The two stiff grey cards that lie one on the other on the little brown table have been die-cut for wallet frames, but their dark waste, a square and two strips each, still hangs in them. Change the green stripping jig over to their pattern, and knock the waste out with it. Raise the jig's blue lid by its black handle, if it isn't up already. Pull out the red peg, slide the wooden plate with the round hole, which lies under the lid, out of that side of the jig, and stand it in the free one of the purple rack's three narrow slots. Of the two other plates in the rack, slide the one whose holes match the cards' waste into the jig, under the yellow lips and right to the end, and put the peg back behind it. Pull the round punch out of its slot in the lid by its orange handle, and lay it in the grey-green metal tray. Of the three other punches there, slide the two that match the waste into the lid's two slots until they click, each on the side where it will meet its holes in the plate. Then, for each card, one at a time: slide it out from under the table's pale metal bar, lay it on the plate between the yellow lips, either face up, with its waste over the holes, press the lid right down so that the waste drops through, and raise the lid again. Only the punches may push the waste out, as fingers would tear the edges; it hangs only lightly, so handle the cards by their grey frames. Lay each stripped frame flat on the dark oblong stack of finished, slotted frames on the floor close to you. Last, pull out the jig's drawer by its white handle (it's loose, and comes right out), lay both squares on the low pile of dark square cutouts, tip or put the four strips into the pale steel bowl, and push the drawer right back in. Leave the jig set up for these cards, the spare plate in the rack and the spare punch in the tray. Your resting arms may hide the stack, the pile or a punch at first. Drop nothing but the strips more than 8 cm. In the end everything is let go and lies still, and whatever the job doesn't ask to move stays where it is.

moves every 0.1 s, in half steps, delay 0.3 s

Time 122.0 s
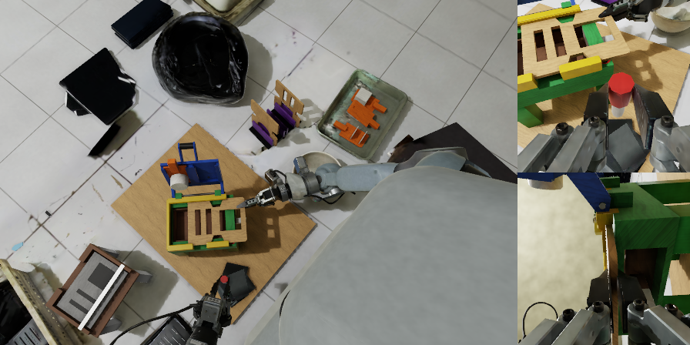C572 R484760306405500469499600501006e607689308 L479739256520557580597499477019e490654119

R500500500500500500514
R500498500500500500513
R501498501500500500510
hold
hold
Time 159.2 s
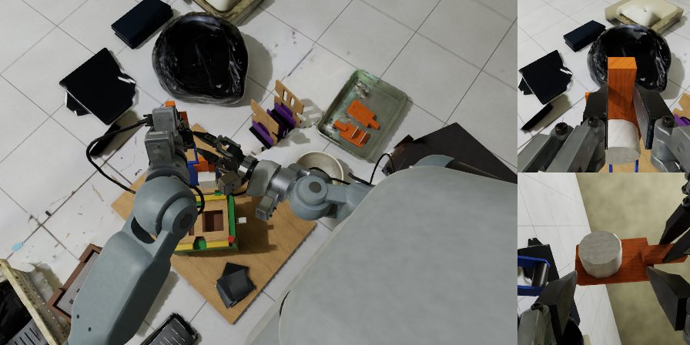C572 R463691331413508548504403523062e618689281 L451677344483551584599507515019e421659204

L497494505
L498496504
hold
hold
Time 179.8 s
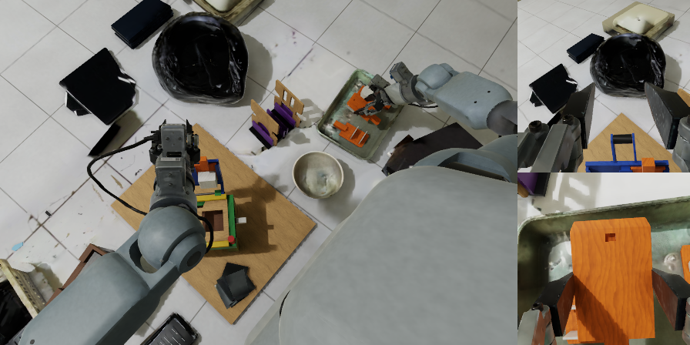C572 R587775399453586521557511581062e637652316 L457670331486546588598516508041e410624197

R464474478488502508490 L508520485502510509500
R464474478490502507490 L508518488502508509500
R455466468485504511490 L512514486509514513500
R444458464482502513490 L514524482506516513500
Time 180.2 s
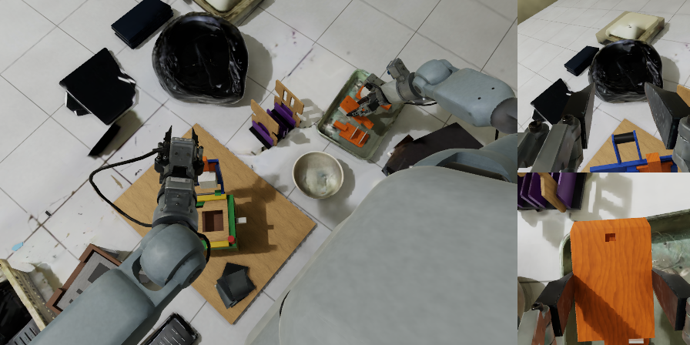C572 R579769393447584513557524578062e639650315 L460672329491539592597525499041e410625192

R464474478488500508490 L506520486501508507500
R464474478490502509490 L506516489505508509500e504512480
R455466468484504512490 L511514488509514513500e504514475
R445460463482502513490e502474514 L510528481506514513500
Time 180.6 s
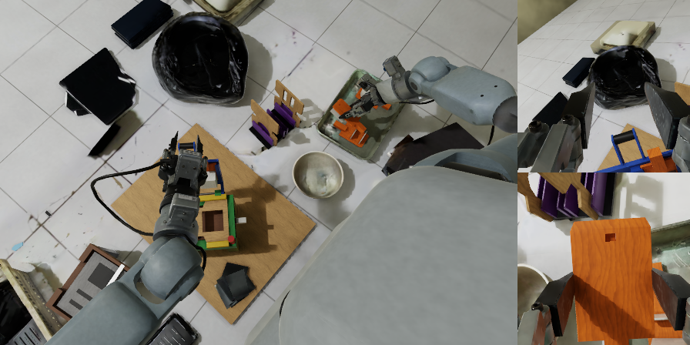C572 R570763387442581505557536574062e640648315 L462674327496534594594533492041e411625188

R464474478490502509490e500470521 L502518487502508509500
R469480471488500505490 L505520488502508509500
R460474458481502509490 L509512489508514515500
R446462460482502513490 L508524485508514515500
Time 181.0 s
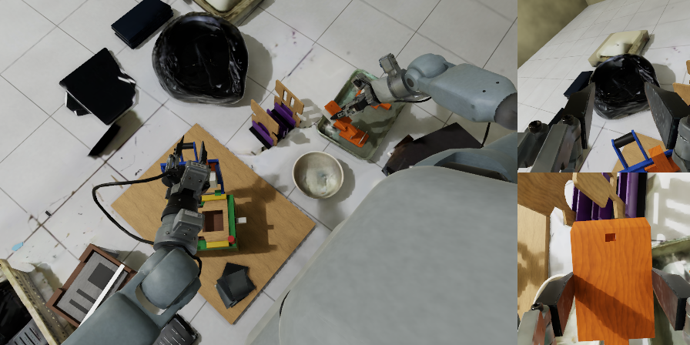C572 R561756382435576499555548568062e640646316 L465676325502528596590542485041e411627184

R464474478490502509490e497470524 L501518489505508509500
R465474475488502508490e495460531 L502520487502508509500
R461474462483500508490 L508516488506512513500
R450468453481502512490 L508520485508514515500
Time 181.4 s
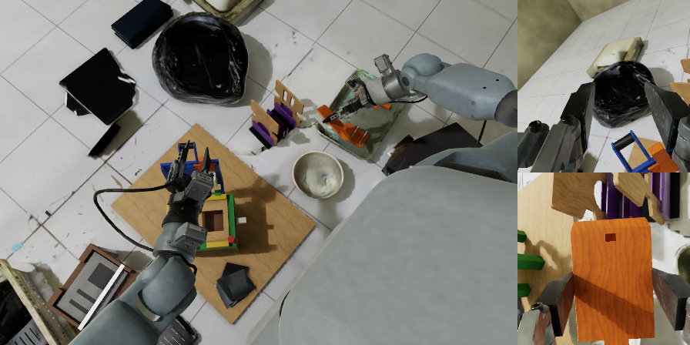C572 R553750376429570492553560561062e640644318 L467678323509523597584551480041e412627182

R465478473488502508490e493474522 L503518489504508510500
R462474475488502508490e490464533 L501518489504508510500
R461472462484500509490 L509516486508514512500
R452468452479500513490 L507524483508514515500
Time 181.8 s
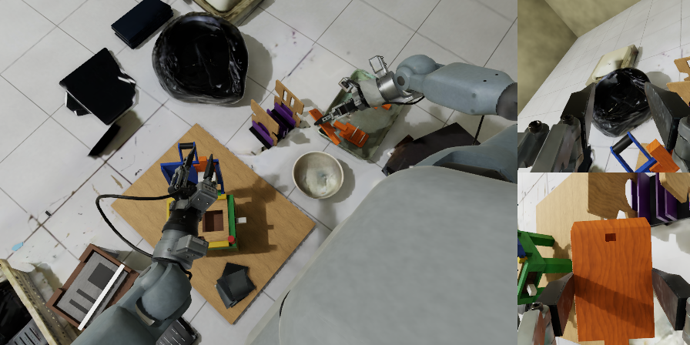C572 R544745370424564487549569552062e639639321 L470680321516519597577560476041e412627180

R466478471487502509490e489478523 L502518490504508510500
R462474475488502508490e486468532 L502518490502508509500e503510489
R460472461483500508490 L508516488508514515500e503510489
R450468453481502512490 L506518486508514515500
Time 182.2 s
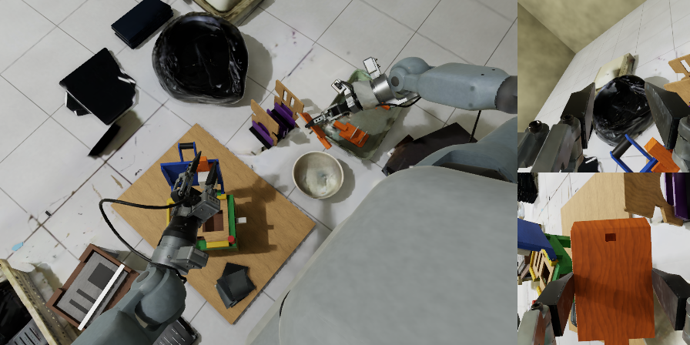C572 R536739364419556482545578543062e638636325 L472683318524516596569567472041e412627179

R465476473490502509490e487482522 L500514492505508509500
R463474471487502509490e481474530 L502516490505508509500
R457472461481500509490 L508518488508512515500
R449466455481502512490 L509520486508514515500
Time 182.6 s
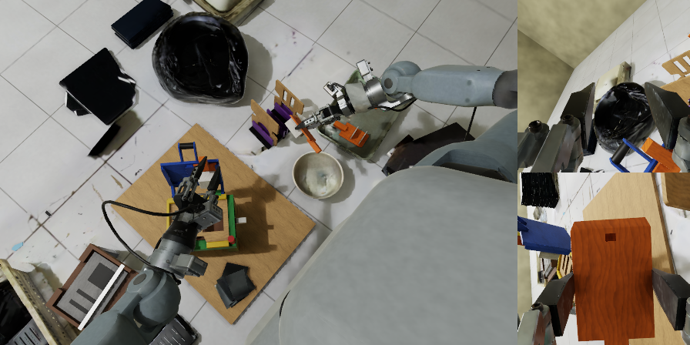C572 R528733358415548478540585534062e636634328 L475685316532513594559575470041e413628178

R463474474490502509490e489492515 L503514492505508509500
R463474471487500509490e488490519 L503514492505508509500
R455468465482502510490 L511516488506514513500
R446460457482502513490 L509520486508516515500
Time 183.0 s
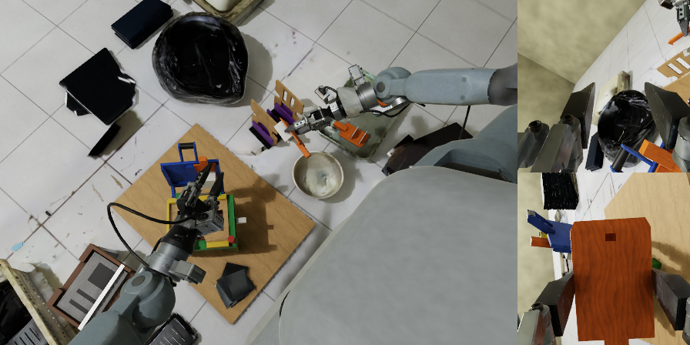C572 R520728352412540474534591523062e634633331 L477687314539511592550581469041e413628178

R465474470488500508490 L502514493507508510500
R463472474487502509490e493506507 L502514493507508510500e502508496
R454466469484504512490e493512507 L509516486508514515500
R447460456482502513490 L506516486508514515500
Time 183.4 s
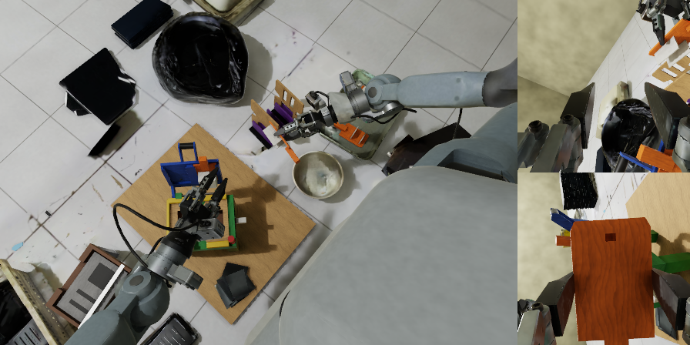C572 R512722345409531472528595513062e633635332 L479690312546510588539587470041e413629179

R465472470487502509490 L502510493505508509500
R463472471487502509490 L505512493505508509500
R454466466484502512490e491522502 L511514488509514513500
R448460460482502513490e488522505 L508516488508514515500
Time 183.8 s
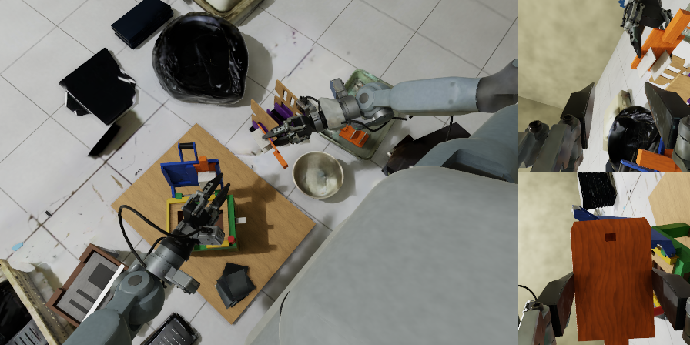C572 R503716340406521471521598502062e632638332 L482692309553510584529591471041e413630180

R465472473488500508490 L502514493504508510500
R473478476491500508490 L503510495504506507500
R473478479490502509490 L506508492507508507500
R473478479490502507490e490508509 L505508493505508506500
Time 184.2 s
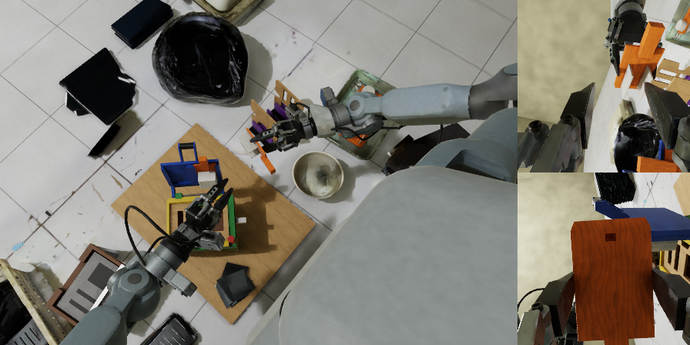C572 R495710334405511472514599491062e631643331 L484694307560511579518595474041e412630181

R478482482491500505490e488498516 L502510496503506506500
R482484483494500505490 L502508496503504506500
R486488488496500504490 L502504496
R488488489496500504490 L500504497503502503500
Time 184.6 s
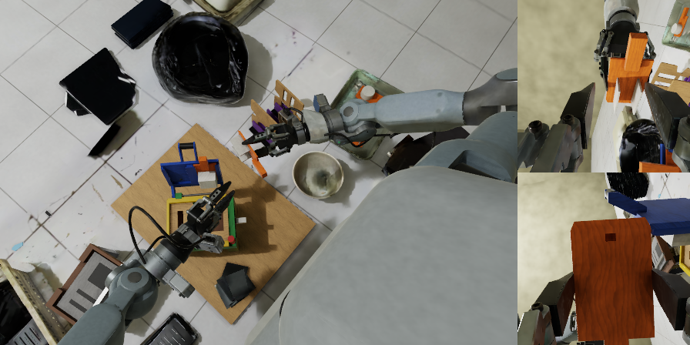C572 R490707331404505472510598485062e630646331 L486696305564511576512596476041e412630182

R488488489 L500504497503504503500
R488490489494500503490e492496512 L500504497501504504500
R488488489494500503490e489496515 L501504499
R493494493
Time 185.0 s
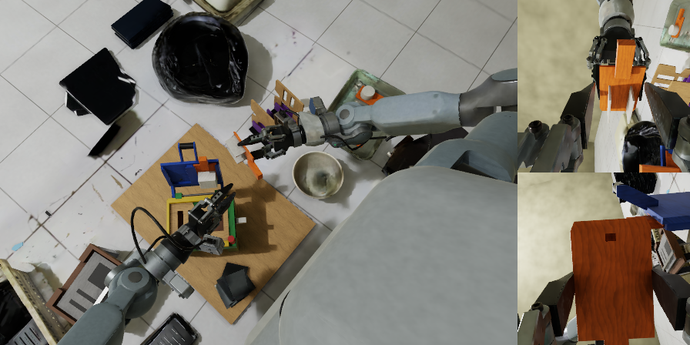C572 R488705329404502473507598482062e629647331 L487697305565511575509597478041e412630183

R497496494
hold
hold
hold
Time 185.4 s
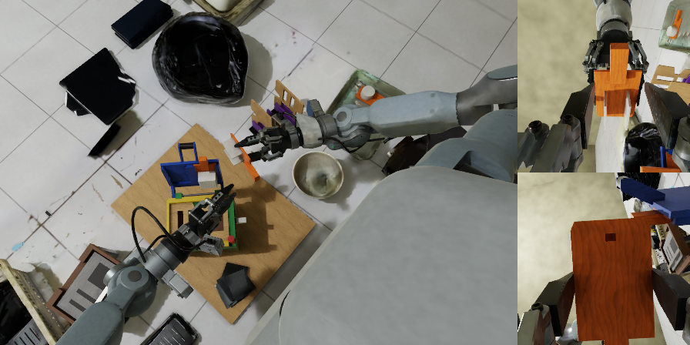C572 R487704328404501473506598480062e628647333 L487697304566512574508597478041e412630184

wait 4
L516504518501502501500
L531506531
L530500530
L520500525
L517502525
L517500522
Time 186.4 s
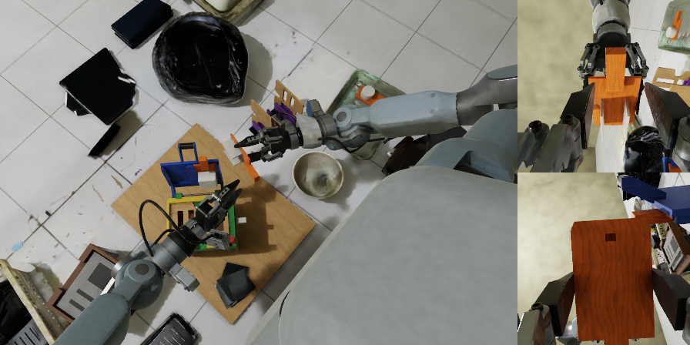C572 R487704328404500473506598479062e628647333 L492698309567512573506597478041e411632189

L513500518
L507498510
L505498509
L505500512
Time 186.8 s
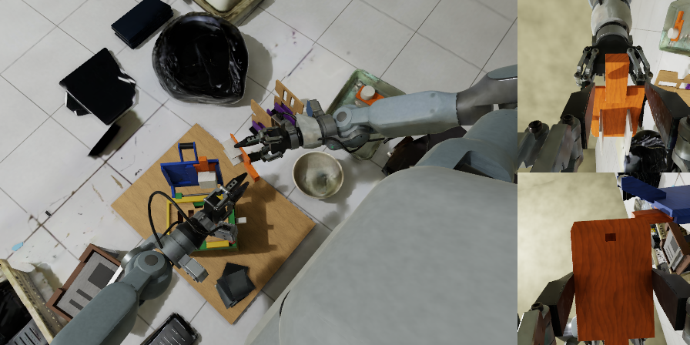C572 R487704328404500473506598479062e628647333 L495699313567512574506597478041e411634193

L508498512e503514506
L506500513e504514504
L506498513
L505498509501500499460
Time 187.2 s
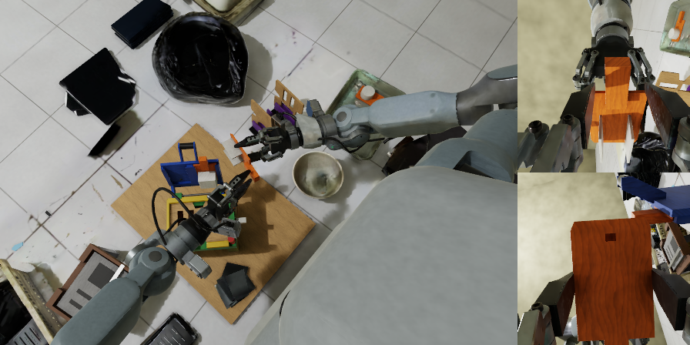C572 R487704328404500473506598479062e628647333 L497699314567512573506597478041e412635195

L501496504501500499460
L497496503500500500471
L499498501500500500482
L499500501500500500482
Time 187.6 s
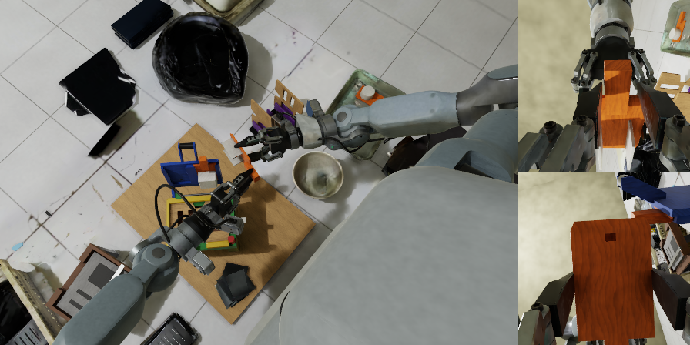C572 R487704327404501473507598479062e628647333 L498699316567511574507597479019e412637196

L499500501500500500482
hold
R500498500500500500517
R500498500500500500517
R500500500500500500514
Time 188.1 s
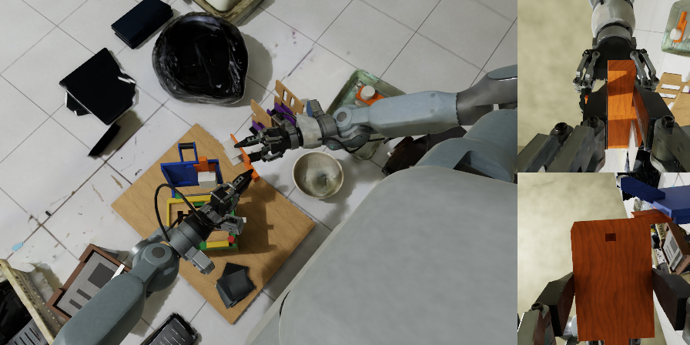C572 R487704328404501473506598479062e628647333 L498699316567512573507597479019e412637196

R501502501500500500505
hold
R500504503
R500504503
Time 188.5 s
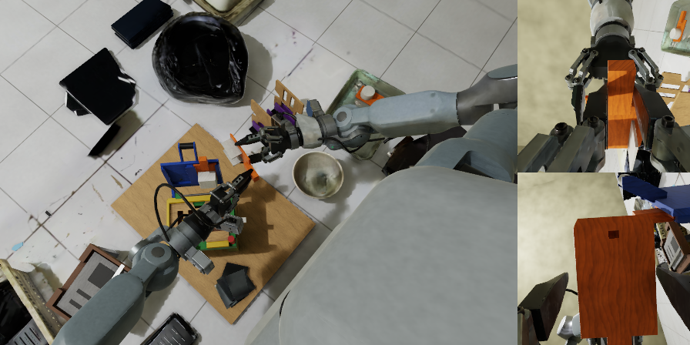C572 R487703327404500473506598479077e628647333 L498699316567512573506597478020e412637196

R500504503
R501506501
R501506501
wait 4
R529502509
R557500516
R554506516
R544512504502504496500 L483478505493490490490
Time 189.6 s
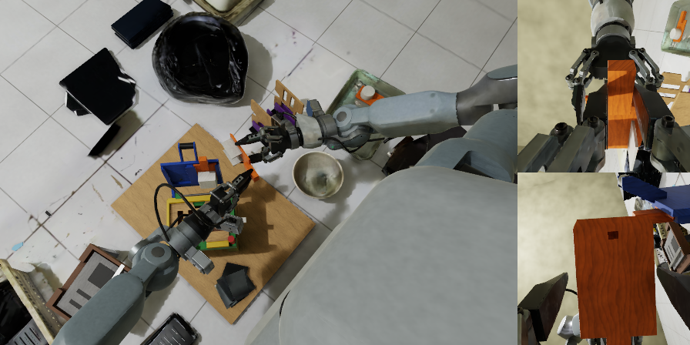C572 R488703328404499473505598479078e628645333 L498699316567512573507597478020e412637196

R544516495502508493500 L465458512486480478490
R538524477505512488500 L461448513486478475490
R528530462507518483500 L464448511487480477490
R520536442504522480500 L464450511487480477490
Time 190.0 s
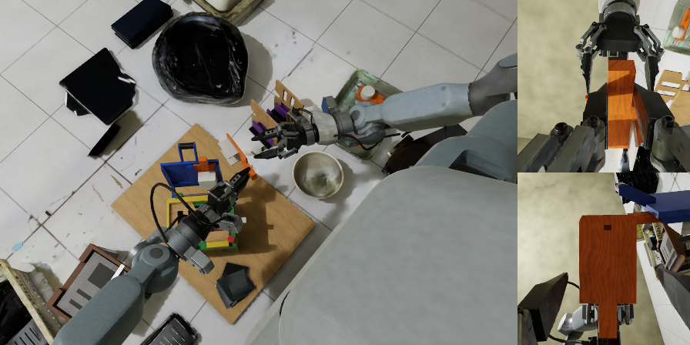C572 R499705331403502476507598481078e629635336 L494695317562511578517595474020e412635193

R516542432505524479500 L463448512486478475490
R515542427507524478500 L463448512484478476490e505492458
R512540430507526478500 L464448511486478478490e506492459
R512538430505526479500 L465452512487478477490
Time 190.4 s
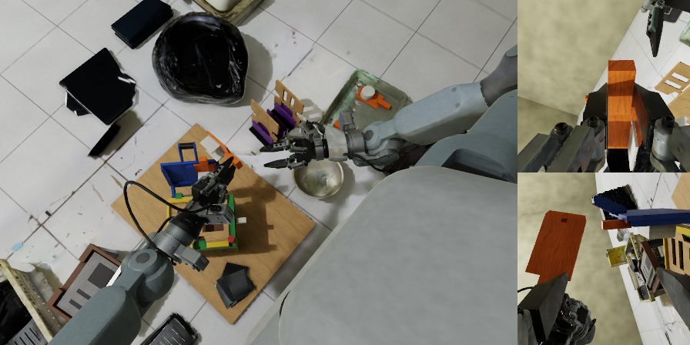C572 R503713324402517494518598487078e630628337 L485686320550509586539586468020e412632186

R512536430505526479500 L467460511487480477490
R514538434505528479500 L463468512487478477490
R512538436507528481500 L463472512486478475490
R507520456501516489500 L465480512486480475490
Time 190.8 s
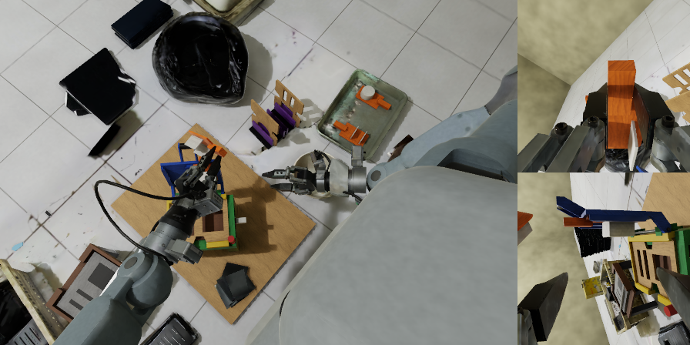C572 R506722312407533516532594491078e634635330 L476677323537512592560573467020e413630179

R501502480496504498500 L463482512486480478490
Re513502478 L463492512486478478490
Re516502473 L463494512487478477490e503512495
L463502512486478475490e503516497
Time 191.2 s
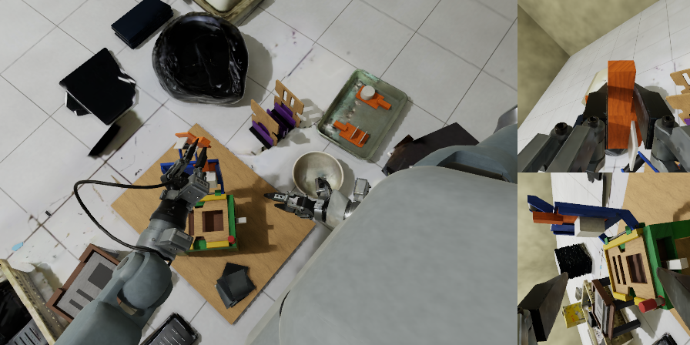C572 R507727304413540528539592489078e638646320 L467674325524517596577556471020e413629177

L461506513486478475490
L461514513486478478490
Re513502475 L462520515486478478490
Re516504470 L461524513486478475490
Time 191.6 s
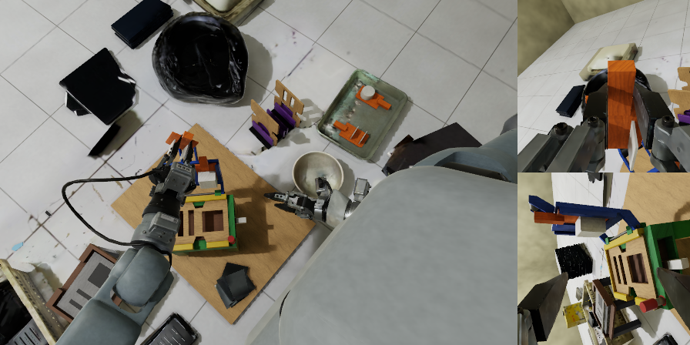C572 R508727304413540528539592489078e640646317 L459675328511525596591537480019e413630177

L458524513486478475490
L457524515484478476490
L457524515484478476490
Re510502475 L463526512488480481490e501524516
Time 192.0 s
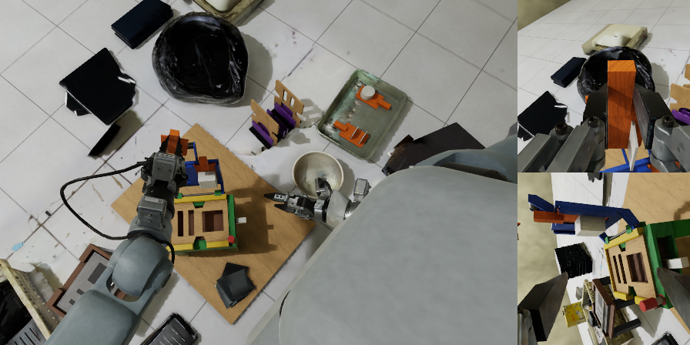C572 R508727304413540528539592489078e641646314 L451681330501535594598517492019e413632180

Re513504470 L470528508491484487490e502526511
L480526505492490488490
L487520501496494496490
L493520498
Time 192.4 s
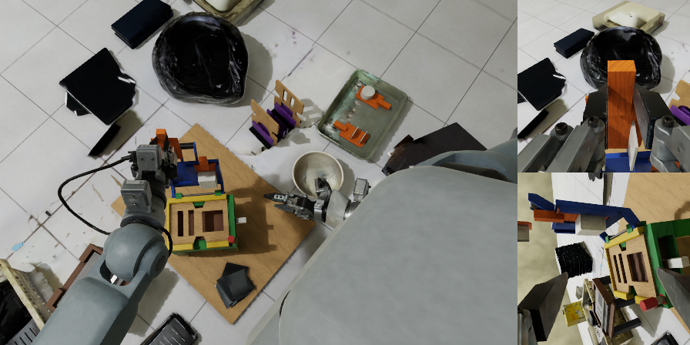C572 R508727304413540528539592489078e642646311 L444686331494544589600502505019e413635183

Re508504476 L500522497
Re512504471 L499522496
L500520497
L500518497499500499490
